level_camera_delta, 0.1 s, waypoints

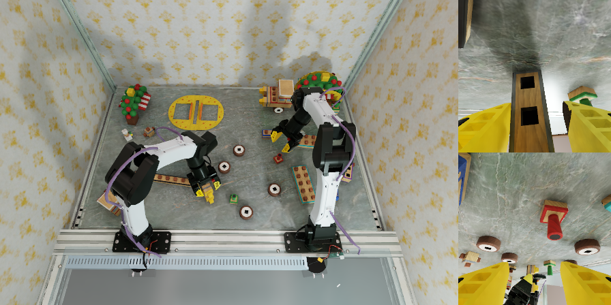R 209 862 525, -42 87 -27, 61 4 -79, 50. L -71 906 348, 27 88 -38, 89 -8 44, 49. Camera 954, 1 87 49, 100 -1 0

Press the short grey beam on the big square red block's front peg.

R500500500500499500499 L494498491495501502501
